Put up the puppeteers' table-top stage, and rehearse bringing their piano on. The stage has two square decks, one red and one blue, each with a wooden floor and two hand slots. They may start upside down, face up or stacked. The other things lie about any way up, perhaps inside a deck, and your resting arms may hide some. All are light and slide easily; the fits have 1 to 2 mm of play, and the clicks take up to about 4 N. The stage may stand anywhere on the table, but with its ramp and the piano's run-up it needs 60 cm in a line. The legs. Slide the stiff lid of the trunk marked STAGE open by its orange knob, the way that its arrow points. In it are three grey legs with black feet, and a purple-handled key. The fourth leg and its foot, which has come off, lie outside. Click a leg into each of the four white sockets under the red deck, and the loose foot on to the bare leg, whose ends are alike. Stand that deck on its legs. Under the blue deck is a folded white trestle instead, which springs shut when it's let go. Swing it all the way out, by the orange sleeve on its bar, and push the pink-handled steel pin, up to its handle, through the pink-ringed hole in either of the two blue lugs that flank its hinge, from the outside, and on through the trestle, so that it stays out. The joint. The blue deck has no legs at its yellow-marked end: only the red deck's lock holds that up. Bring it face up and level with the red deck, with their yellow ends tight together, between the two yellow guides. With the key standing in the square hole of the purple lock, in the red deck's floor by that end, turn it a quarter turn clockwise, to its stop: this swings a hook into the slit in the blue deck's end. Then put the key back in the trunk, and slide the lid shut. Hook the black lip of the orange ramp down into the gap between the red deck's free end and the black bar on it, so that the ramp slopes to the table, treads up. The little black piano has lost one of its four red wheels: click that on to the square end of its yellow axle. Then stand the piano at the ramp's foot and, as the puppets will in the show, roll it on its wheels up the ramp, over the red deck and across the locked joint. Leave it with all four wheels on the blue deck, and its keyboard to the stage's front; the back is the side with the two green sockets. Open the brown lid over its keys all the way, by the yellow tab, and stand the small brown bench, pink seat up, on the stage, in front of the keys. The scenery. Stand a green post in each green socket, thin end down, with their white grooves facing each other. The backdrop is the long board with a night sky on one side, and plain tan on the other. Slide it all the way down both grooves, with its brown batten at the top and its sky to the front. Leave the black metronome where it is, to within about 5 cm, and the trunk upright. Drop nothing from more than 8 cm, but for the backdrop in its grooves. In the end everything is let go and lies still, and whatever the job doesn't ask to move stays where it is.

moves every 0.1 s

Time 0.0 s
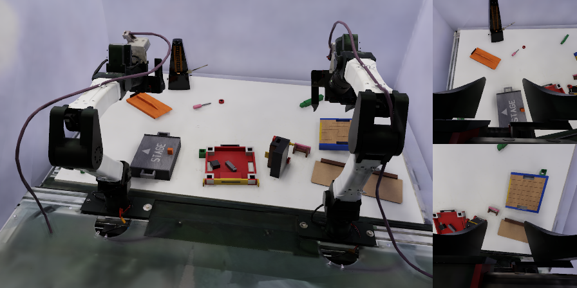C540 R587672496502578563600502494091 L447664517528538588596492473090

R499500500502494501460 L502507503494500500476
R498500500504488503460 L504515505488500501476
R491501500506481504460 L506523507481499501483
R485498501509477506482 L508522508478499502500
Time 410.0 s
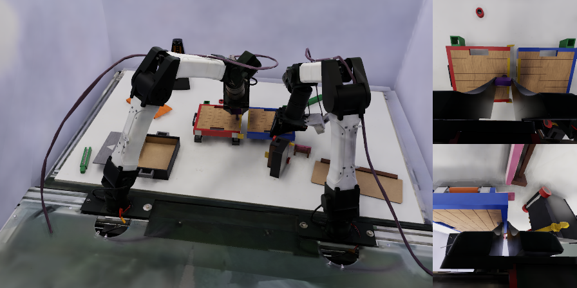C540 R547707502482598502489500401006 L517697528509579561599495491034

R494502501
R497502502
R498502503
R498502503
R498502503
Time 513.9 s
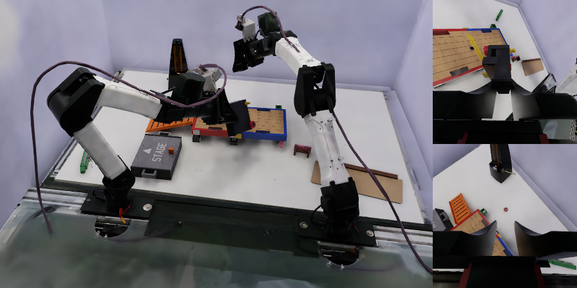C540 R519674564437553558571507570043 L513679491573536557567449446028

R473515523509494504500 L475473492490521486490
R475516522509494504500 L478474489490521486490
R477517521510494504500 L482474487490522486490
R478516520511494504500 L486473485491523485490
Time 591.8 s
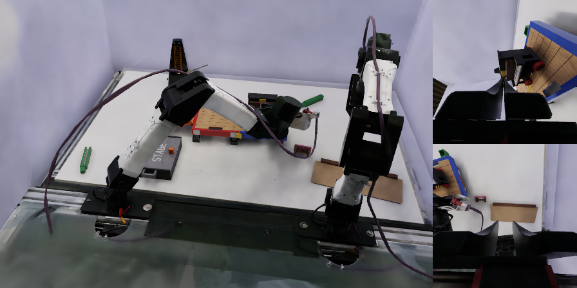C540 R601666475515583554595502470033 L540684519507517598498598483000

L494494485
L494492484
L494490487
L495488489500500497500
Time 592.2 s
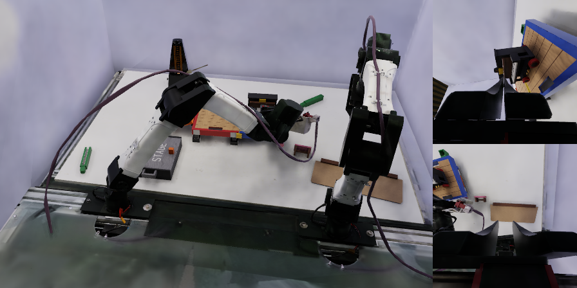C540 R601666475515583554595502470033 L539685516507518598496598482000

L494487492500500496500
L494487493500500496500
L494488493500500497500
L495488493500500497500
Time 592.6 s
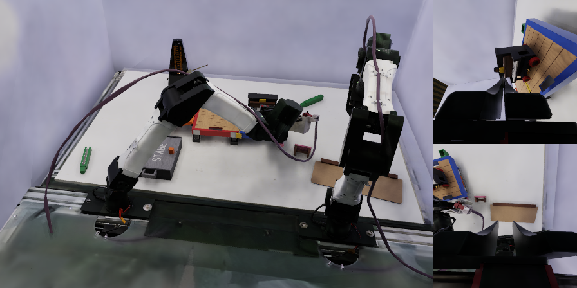C540 R601666475515583554595502470033 L539684516507518598497598482000

L496489494
L499492495
L499499497
L499504499
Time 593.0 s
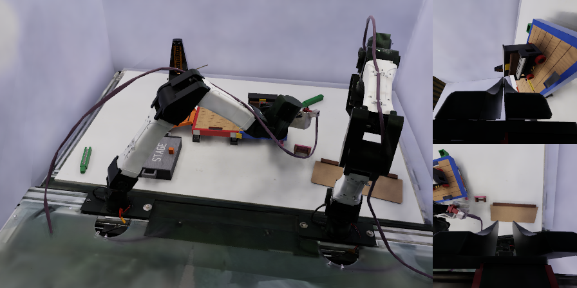C540 R601666475515583554595502470033 L538681514508517598501598483000

L499506500
L500504501
L501503501
L501502501
L501502501
L501502501
L501502501
L501502501
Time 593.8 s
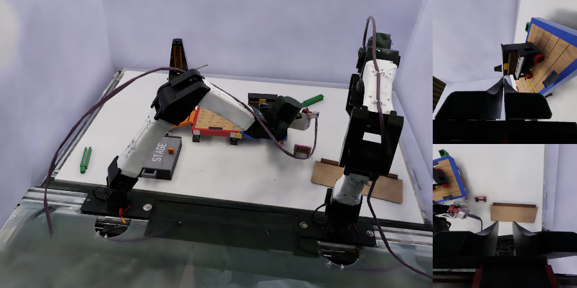C540 R601666475515583554595502470033 L538681514507518598500598482000

R500500500500500500536 L498488502499498497500
R500500500500500500536 L496473504498497494500
R500500500500500500525 L491459507498496492500
L487446508498496490500
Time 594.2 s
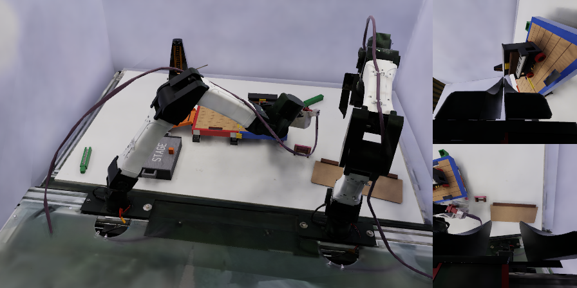C540 R601666475515583554595502470069 L538680514506520598500598480000

L482440510499496489500
R499502501497500501500 L475441514499496489500
R498504501493500502500 L471448516498497489500
R497506502491500503500 L471457517497498491500
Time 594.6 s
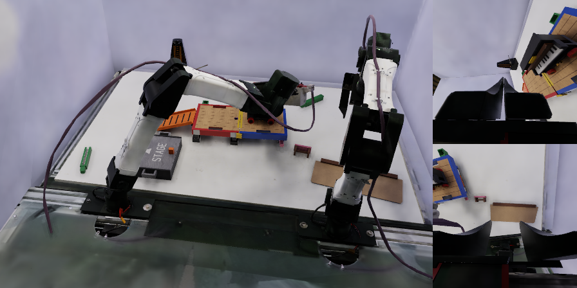C540 R601666476514584552596503471069 L530664518502520598510597480000

R490515506488500504500 L468464519497499491500
R484524508486501504500 L467470520497500491500
R480529510485501504500 L466474520497500491500
R480532513487502503500 L462482520497500492500
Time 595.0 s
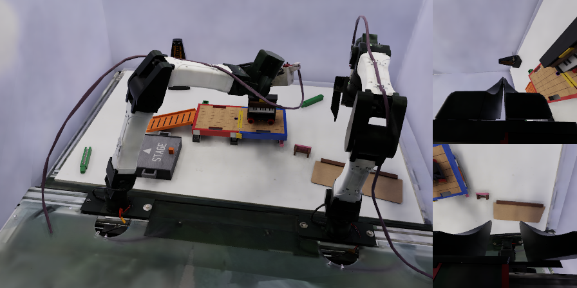C540 R596673480508591542596503473069 L519654524500522598518596479000

R481532514489504502500 L462488521497501492500
R482532515491504502500 L463493520497501493500
R482534517491504501500 L464494521497501492500
R482538518491504501500 L465493522498501490500
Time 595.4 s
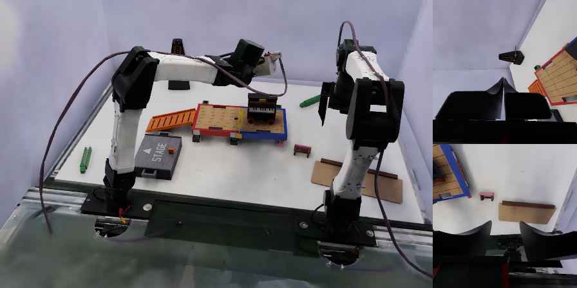C540 R590680485506594534596504473069 L508653530498524597522595477000

R481539517491504501500 L466493521498501489500
R481539517492504501500 L470494519498500486500
R481540517492503501500 L476493516497499483500
R482538516492503501500 L482495513497499482500
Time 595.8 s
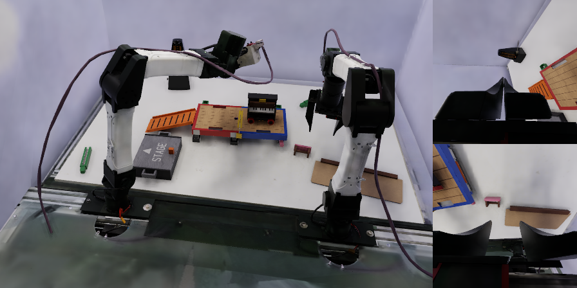C540 R583693492504597525596504472069 L495652537496527596533591475000

R482536515491503501500 L491498507497501486500
R484530514492503501500 L497497503498502490500
R486522514493503501500 L502496500499503493500
R488515513495502501500 L503494499500503495500
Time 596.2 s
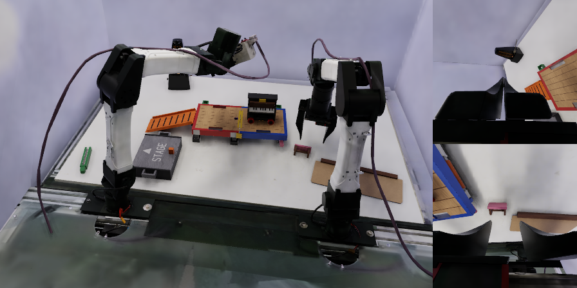C540 R578703496503599515596502470069 L493653538497530595539588473000

R490511511496502501500 L502493499501502496500
R492509506497501501500 L502492500501502496500
R492508504494501501500 L501492500501502496500
R492507502492501502500 L501494500501501497500
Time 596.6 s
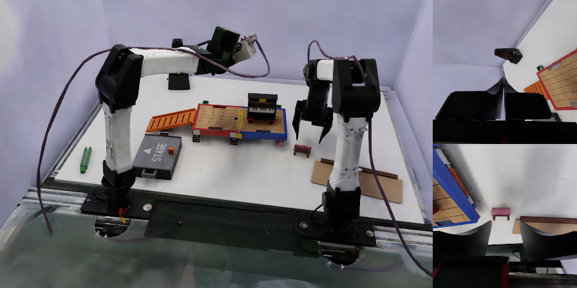C540 R577706500503599513595502470069 L494652538499530595541587473000

R492507502490501503500 L500496501
R492508495488501503500
R492508491486500504500
R493506489487500503500
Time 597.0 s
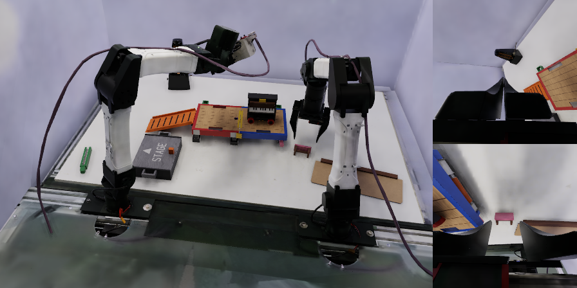C540 R575708503501600508595502469069 L493651538500530595542587473000

R494503488490500502500
R496501487492500501500
R497499486493500501500
R497499488494500501500
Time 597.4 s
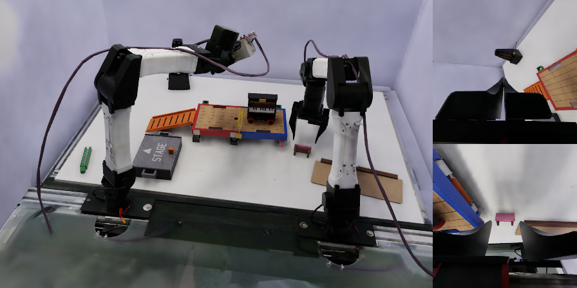C540 R575709503500600505595502469069 L493651538500530595542587473000

R497499489494500501500
R497499491495500501500
R498500493496500501500
R499501496
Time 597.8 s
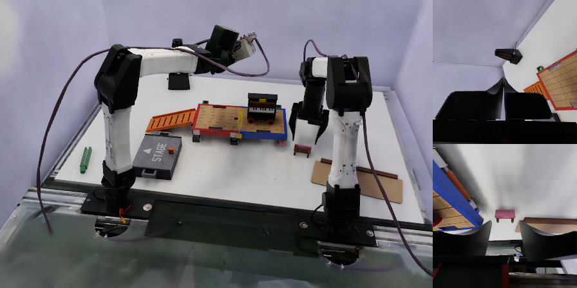C540 R574708501499600500595501469069 L493651538500530595542587473000

R500501498
hold
hold
hold
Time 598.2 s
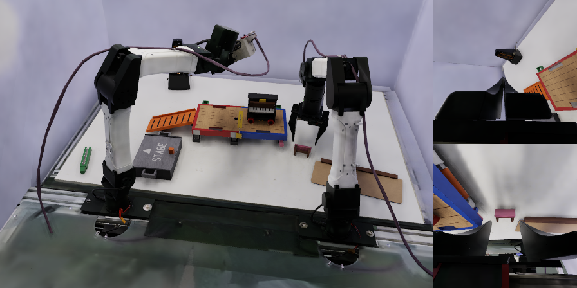C540 R574709500499600499595501469069 L493651538500530595542587473000

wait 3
L500502500
R499504501 L500502500
R498507501 L500502500
R498511501 L500502500
R498514500 L500502500
R498517499 L500502500
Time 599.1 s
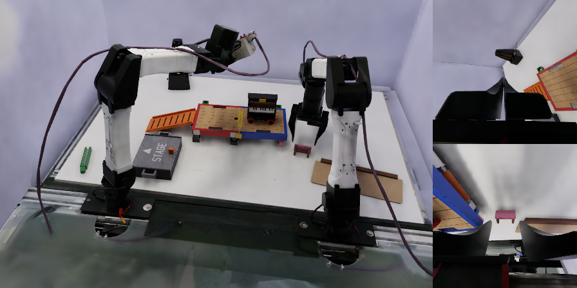C540 R574710501499600500595501469069 L493650538500529596543587474000

R498518497 L500502500
R499516496 L500502500
R499516496
R499516497
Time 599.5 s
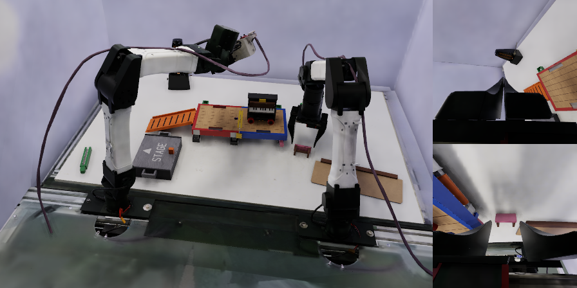C540 R574712501499600500595501469069 L493651538500529596542587473000

R499517496
R499514495
R499511495
R499509495
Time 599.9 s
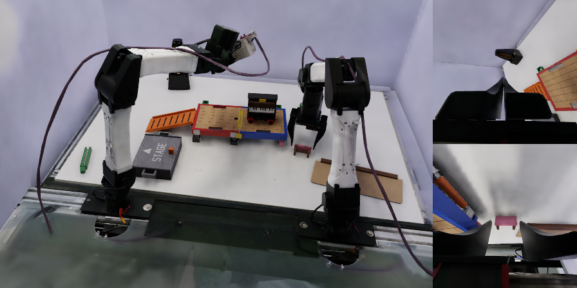C540 R574714501499600500595501469069 L493651538500529596542587473000

R499508495
R499508494
R499506495
R500503498
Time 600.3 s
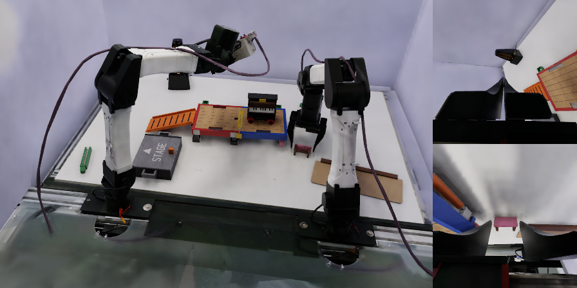C540 R573716500499600499595501469069 L493651538500529596542587474000

hold
hold
R500501499501500500471
R501500499501500500471
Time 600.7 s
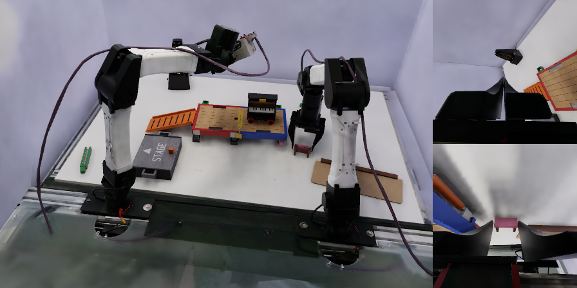C540 R573716500499600500595501469061 L493651538500529596542587474000

R501500499500500500479
R500499499500500500485
R500499499501500500485
R500499499501500500485
hold
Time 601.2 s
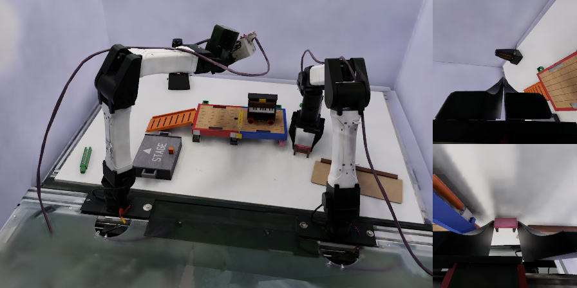C540 R573717500499600500595501469056 L493651538500529596542587474000

hold
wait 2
R500489499 L495499499499499497500
R500479499 L490497498498497493500
R500471500505500499490 L476492496498496490500
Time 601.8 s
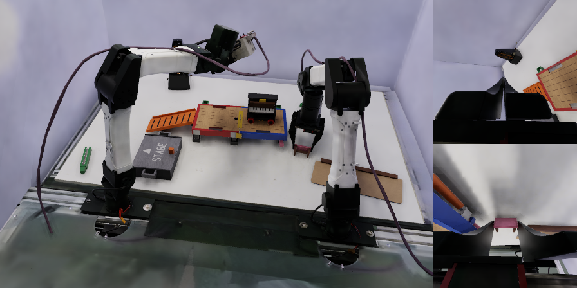C540 R573716500499600500595501469056 L493651538499530595545586474000

R500463502510499498490 L463487492497496489500
R500460506514499498490 L461483490498497490500
R498460505517498497490 L459476486499498490500
R498464505518499496490 L461476485499499490500
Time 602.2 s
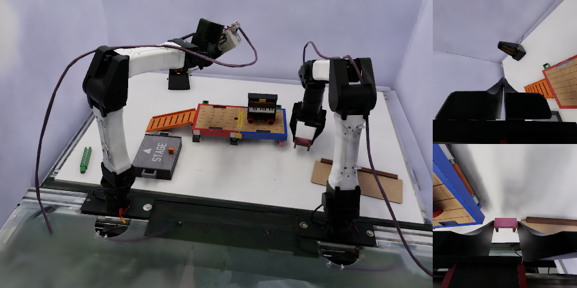C540 R572707499498599510596504471056 L481646538496530595553581477000

R499471507518499495490 L465484486497500492500
R497470511520499495490 L462487486496500493500
R495468516523500494490 L462487486496500493500
R495470516522500494490 L465490486496501493500
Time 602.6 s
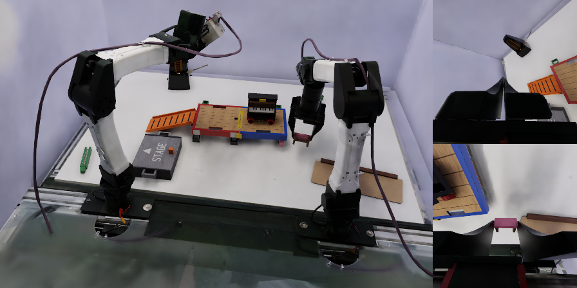C540 R570701498501597524596506474056 L469641536494531595559578478000

R490467518525500494490 L466489486496500490500
R486466521528500494490 L468489485495499486500
R480465522531501493490 L479495487495499488500
R475464525533501494490 L490497489496501491500
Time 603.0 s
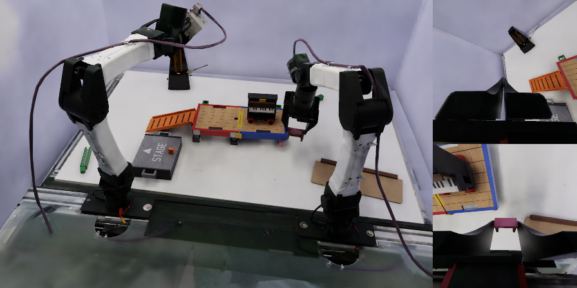C540 R565695498503591541598506479056 L459639534493533594566572480000

R472464528534502494490 L501496491498503494500
R472465530535503495490 L503494492499503496500
R471467531535504495490 L502492493500503496500
R471466531536504496490 L502492493500502497500
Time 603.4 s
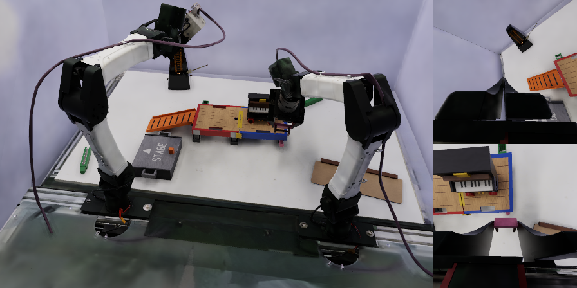C540 R552691500505576564599505486056 L459640533494536593568570477000

R472466531537505496490 L501491494501502497500
R473466531538505497490 L501490496
R476465530539505498490 L501492498
R478464529539505499490 L501495500
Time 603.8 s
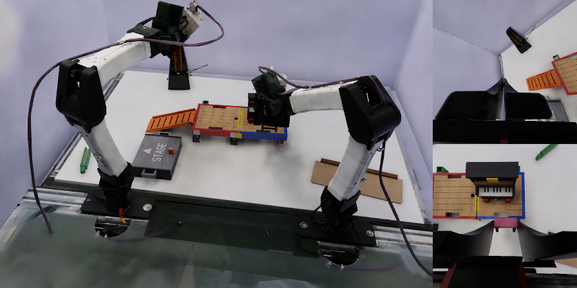C540 R543691503506557582600503490056 L459638532497535594569568477000

R483466528539505499490
R486468527539504499490
R491475525538504498490
R493479522538504498490
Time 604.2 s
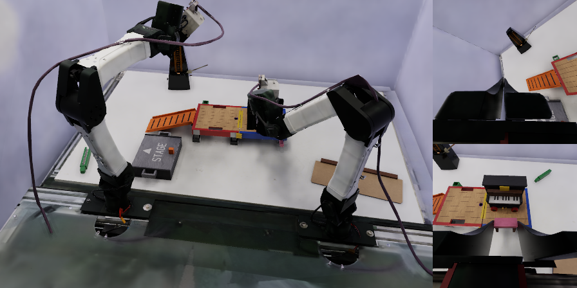C540 R539692506506532595600500494056 L459637532497535594570568477000

R496480519535504500490
R497477518532503502490
R498472515528503504490
R499471513521503505490
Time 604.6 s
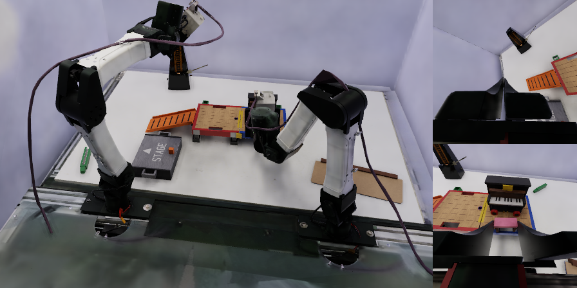C540 R538695509506512599600497495056 L459637532497535594570568477000

R500475510516504506490
R500480509512504505490
R501490508508504504490
R502496507506503502490
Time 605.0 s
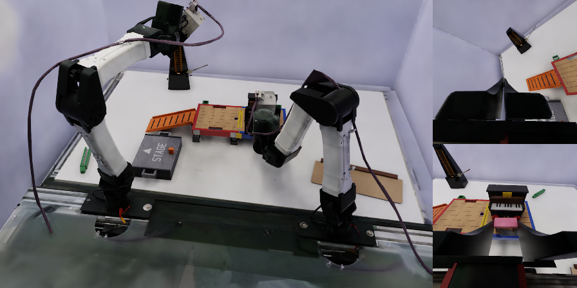C540 R537693511506504600600500494056 L459637532497535594570568477000

R502497506505503502490
R502494506505503502490
R502492506504503502490
R502490505504503502490
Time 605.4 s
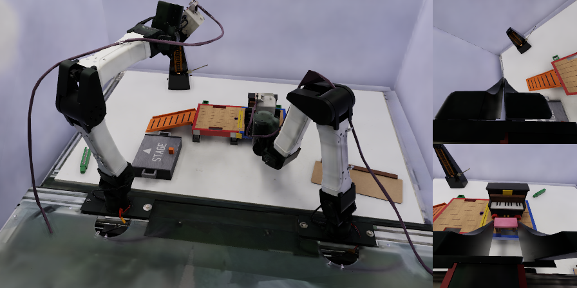C540 R537695511506504600600500494056 L459637532497535594570568477000

R502491505504503502490
R501491505504502502490
R502491505504503502490
R501492505504502502490
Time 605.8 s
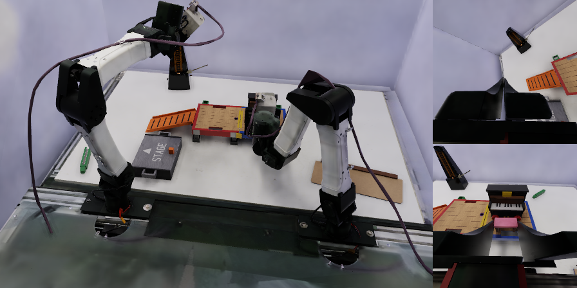C540 R537694511507503600600501493056 L459638532497535594570568477000

R500494504503502501490
R499495504
R499495504
R498495503
